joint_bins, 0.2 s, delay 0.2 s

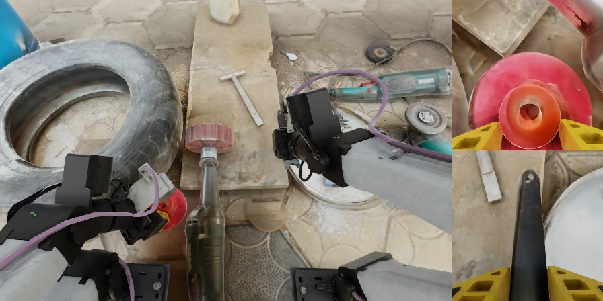R joints 21 78 35 -10 8 12, 313 -133 112, 60 8 -80, 13 -99 -1, 28. L joints -3 39 17 -45 22 42, 148 162 88, 34 -39 -86, -75 -66 0, 43. Camera 2 -1 625, 48 2 -88, 2 -100 -1

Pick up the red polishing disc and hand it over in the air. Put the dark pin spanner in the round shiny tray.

129 129 128 129 128 129 62 127 128 128 128 128 128 105
